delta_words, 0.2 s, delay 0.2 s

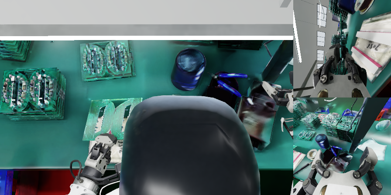R 382 915 444, -26 29 92, 96 -2 27, 120. L -113 1082 312, 37 13 92, 23 95 -23, 4. Camera 1194, 0 92 38, 100 0 0

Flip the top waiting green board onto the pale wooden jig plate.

L right 11 down 28 near 27 tipaway 2 ccw 2 tipleft 12 close 4
